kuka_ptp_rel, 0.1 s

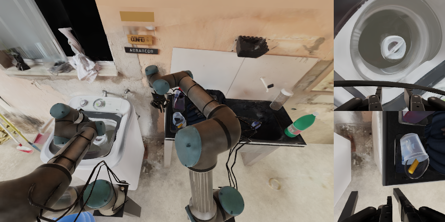R joints 114 -64 74 -88 -97 206, 518 41 305, -14 -20 -97, 1 -98 20, 14. L joints 102 -101 134 -144 -94 51, 405 506 264, 37 0 -93, 59 77 23, 40. Camera -104 -2 1078, 62 1 -78, 4 -100 2

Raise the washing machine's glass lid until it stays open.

R: GRIP(13.9)
L: PTP_REL {A1 5.77, A2 1.74, A3 2.48, A4 -6.10, A5 -3.92, A6 8.07}
L: GRIP(49.9)
